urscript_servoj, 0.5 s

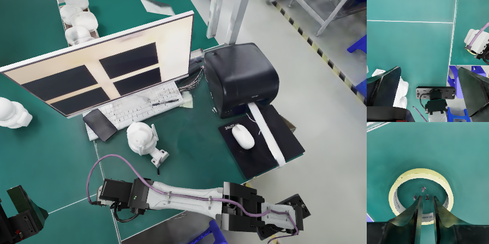R joints 59 139 117 -46 -4 -11, 262 145 20, 12 35 -93, 94 -33 0, 15. L joints 11 86 108 -85 5 9, 282 354 303, 46 0 -89, 0 -100 0, 87. Camera 172 9 806, 36 -16 -92, -39 -92 1
servoj([1.0366, 2.4251, 2.0367, -0.8070, -0.0767, -0.1852]) # right
rq_move(212) # right
servoj([0.1877, 1.4973, 1.8790, -1.4836, 0.0873, 0.1599]) # left
rq_move(0) # left

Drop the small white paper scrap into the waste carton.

servoj([1.0473, 2.2143, 1.9279, -0.7784, -0.0229, -0.0606]) # right
rq_move(214) # right
